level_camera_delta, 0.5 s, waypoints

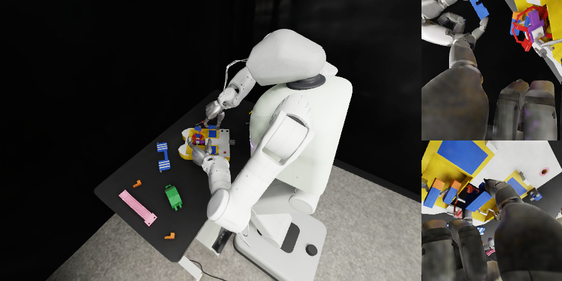R 11 801 851, -3 100 1, 100 3 -7, 36, tips -48 -74 198, -47 -122 200, -24 -79 96, -4 -83 91, 16 -88 80. L -51 806 714, 11 34 94, -97 26 2, 92, tips -58 44 199, -58 153 198, -25 76 100, -5 79 94, 14 83 85. Camera 935, 0 74 67, 100 0 0

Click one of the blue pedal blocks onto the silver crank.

R477502479500500499487t500500500r500500500l500500500 L500500500500500500502t500500500i500499500
